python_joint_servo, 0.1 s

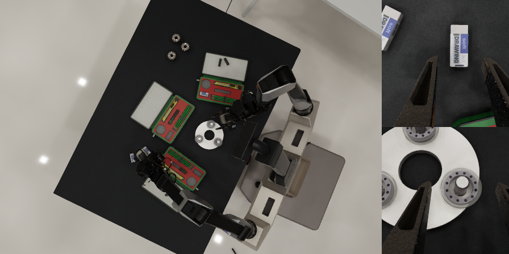R joints 42 97 -23 -62 -9 -18, 308 -65 59, 60 58 -55, 70 -71 0, 55. L joints -12 111 -95 10 -6 14, 535 213 51, 55 -26 -79, -42 -91 1, 35. Camera 377 77 1464, 2 -5 -100, -90 -43 0
right.servo_j([0.737, 1.693, -0.398, -1.075, -0.149, -0.310])
right.gripper.move(0.055)
left.servo_j([-0.204, 1.931, -1.657, 0.176, -0.096, 0.237])
left.gripper.move(0.035)

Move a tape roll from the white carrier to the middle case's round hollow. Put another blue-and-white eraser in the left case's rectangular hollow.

right.servo_j([0.712, 1.765, -0.415, -1.126, -0.122, -0.315])
right.gripper.move(0.056)
left.servo_j([-0.211, 1.990, -1.712, 0.172, -0.095, 0.240])
left.gripper.move(0.034)
